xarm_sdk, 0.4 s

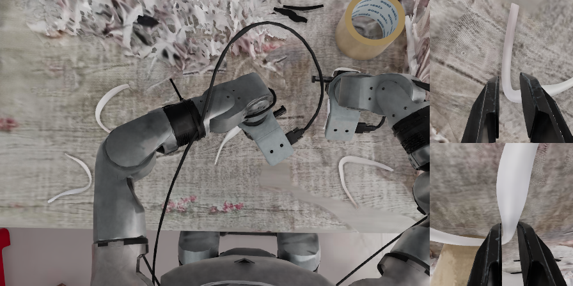R 350 -175 43, 32 -3 -95, 9 100 0, 12. L 261 -23 44, -16 -9 -98, -53 85 1, 16. Camera 155 -3 704, 13 9 -99, 1 -100 -9
right.set_servo_cartesian([350.0, -175.3, 43.3, 180.0, 19.0, 175.0])
right.set_gripper_position(124)
left.set_servo_cartesian([261.4, -23.2, 44.3, 179.6, -10.3, -147.8])
left.set_gripper_position(164)

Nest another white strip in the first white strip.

right.set_servo_cartesian([350.1, -175.5, 43.1, 180.0, 19.0, 175.0])
right.set_gripper_position(0)
left.set_servo_cartesian([264.4, 10.0, 58.1, 179.9, -7.7, -148.5])
left.set_gripper_position(272)
